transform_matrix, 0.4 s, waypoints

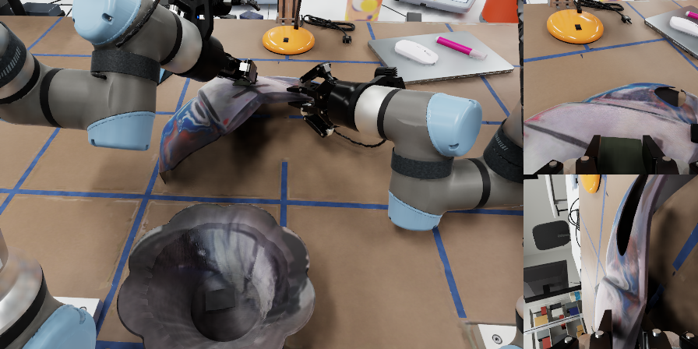R 507 -14 87, 67 66 -34, -33 -15 -93, 22. L 525 84 114, 63 -44 -64, -44 -88 18, 38. Camera -68 11 481, 68 5 -73, 6 -100 -1
right matrix: 0.664 -0.331 0.671 0.507 -0.739 -0.151 0.657 -0.014 -0.116 -0.932 -0.345 0.087; gripper: 0.022
left matrix: 0.641 -0.442 0.627 0.525 -0.173 -0.880 -0.443 0.084 0.747 0.176 -0.641 0.114; gripper: 0.038

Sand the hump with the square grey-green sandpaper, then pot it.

right gripper: 0.000
left matrix: 0.623 -0.447 0.642 0.510 -0.191 -0.883 -0.430 0.072 0.759 0.145 -0.635 0.118; gripper: 0.000
